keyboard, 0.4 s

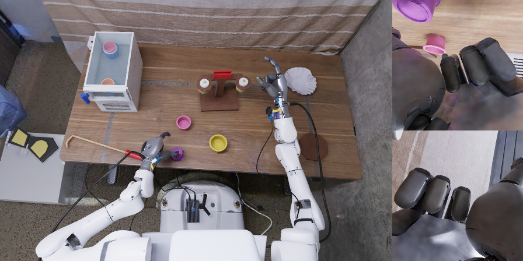R 263 866 608, -87 -33 38, -35 -13 -93, 95, tips -63 -110 232, -68 -224 231, -22 -142 136, 2 -144 130, 17 -149 127. L -99 1142 386, 48 85 21, -48 5 88, 79, tips -81 126 215, -85 219 215, -40 149 120, -16 154 117, 1 158 112. Camera 1221, 1 93 38, 100 -1 0

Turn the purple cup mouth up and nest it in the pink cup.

L> d2 f5 s13 j4 x1
